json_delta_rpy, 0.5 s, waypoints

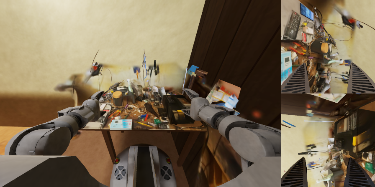R 193 -241 296, 95 3 -30, -30 0 -95, 119. L 194 251 281, 94 0 -33, 33 1 94, 119. Base. Camera -237 23 592, 86 0 -50, 0 -100 0

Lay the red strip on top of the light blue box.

{"right": {"position": {"x": -0.2, "y": 0.0, "z": 0.2}}, "left": {"position": {"x": 0.0, "y": 0.0, "z": 0.2}}, "base": {"forward": 25.0, "left": -1.3, "turn_left": 0.0}}
